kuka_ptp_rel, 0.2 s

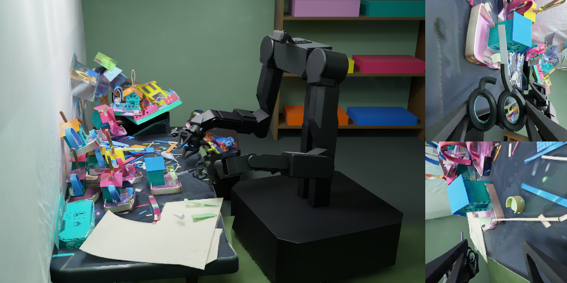R joints -8 9 7 -98 -80 -38 40, 466 -126 77, 68 56 -48, -36 -32 -88, 67. L joints 12 -15 -7 88 81 14 -62, 465 129 92, 45 -80 -40, 5 -42 90, 63. Camera 990 1686 810, -32 -88 -34, -94 34 0

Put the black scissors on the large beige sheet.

R: PTP_REL {A1 -3.22, A2 0.50, A3 5.19, A4 -3.07, A5 8.80, A6 -16.27, A7 -2.93}
R: GRIP(67.7)
L: PTP_REL {A1 4.00, A2 -5.58, A3 -1.98, A4 -2.16, A5 -6.25, A6 2.08, A7 -0.80}
L: GRIP(43.0)
